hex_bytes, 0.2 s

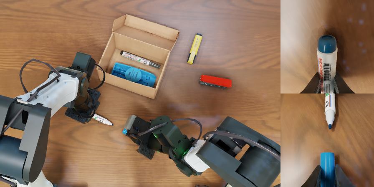R -5 900 176, -72 62 31, 41 1 91, 15. L -132 900 238, 12 99 -8, 43 2 90, 14. Camera 914, 3 95 32, 100 -3 0

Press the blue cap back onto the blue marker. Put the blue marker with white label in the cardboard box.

87D7F87C58067F2801FFF7D27FC7847E07DA7F3FFF
